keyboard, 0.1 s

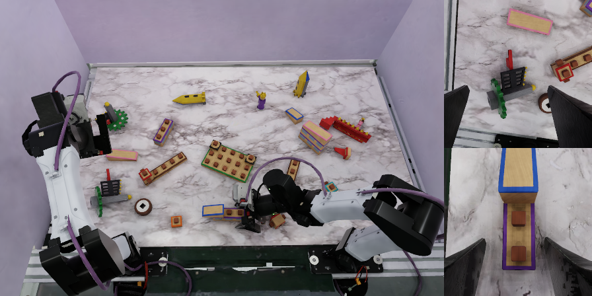R 50 919 294, -86 51 -1, 0 1 100, 65. L -352 745 419, -11 83 55, 98 0 20, 86. Camera 944, 0 87 50, 100 0 0

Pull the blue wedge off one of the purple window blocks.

R> x1
